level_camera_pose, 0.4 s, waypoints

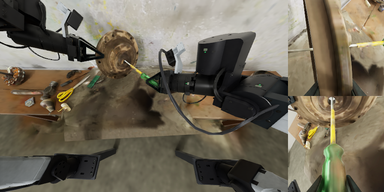R 24 242 192, -79 44 42, 60 64 47, 26. L -178 199 296, 81 52 28, 47 -28 -84, 28. Camera 451, -1 88 47, 100 2 0
R506560298421544542560564547026 L456550324581552528547472416028

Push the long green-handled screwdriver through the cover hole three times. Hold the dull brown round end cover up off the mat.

R517559286420544541560564548000 L455550324580552528548472417000
